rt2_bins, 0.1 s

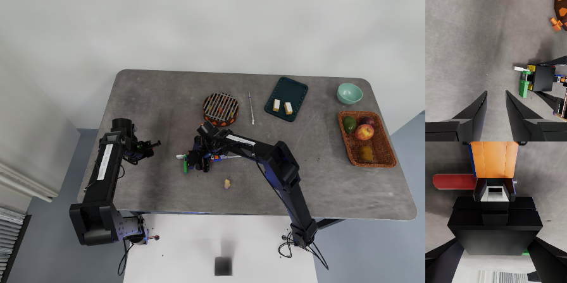R 319 114 28, 1 51 -86, -99 -9 -7, 76. L 286 282 139, 32 -26 -91, 19 -93 33, 22. Camera -126 47 979, 49 -1 -87, 1 -100 2

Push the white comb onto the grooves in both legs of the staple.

0 127 128 129 128 128 128 154 128 128 128 128 128 128 188
